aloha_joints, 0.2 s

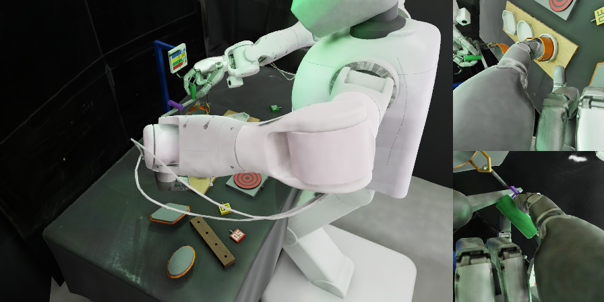R joints 69 -37 11 95 -69 -15 -20, 508 51 229, 8 83 -56, -100 10 0, 16, tips -41 -83 196, -40 -108 195, -24 -79 95, -4 -82 90, 15 -87 80. L joints 12 -110 66 105 -18 34 -28, 338 350 236, -31 -71 -64, 53 43 -73, 32, tips -47 76 196, -45 117 196, -25 78 98, -4 80 93, 15 85 83. Camera -16 879 870, 32 -66 -68, -90 -43 -2
[0.217, -1.917, 1.155, 1.836, -0.312, 0.593, -0.484, 0.34, -0.047, 0.076, 0.196, -0.045, 0.117, 0.196, -0.025, 0.078, 0.098, -0.004, 0.080, 0.093, 0.015, 0.085, 0.083, 1.206, -0.645, 0.191, 1.660, -1.205, -0.254, -0.347, 0.17, -0.041, -0.083, 0.196, -0.040, -0.108, 0.195, -0.024, -0.079, 0.095, -0.004, -0.082, 0.090, 0.015, -0.087, 0.080]

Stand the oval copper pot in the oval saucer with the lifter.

[0.217, -1.917, 1.155, 1.836, -0.312, 0.593, -0.484, 0.36, -0.046, 0.076, 0.196, -0.045, 0.117, 0.196, -0.025, 0.078, 0.098, -0.004, 0.080, 0.093, 0.015, 0.085, 0.083, 1.202, -0.652, 0.190, 1.679, -1.212, -0.269, -0.359, 0.00, -0.041, -0.083, 0.196, -0.040, -0.108, 0.195, -0.024, -0.079, 0.095, -0.004, -0.081, 0.090, 0.015, -0.087, 0.080]
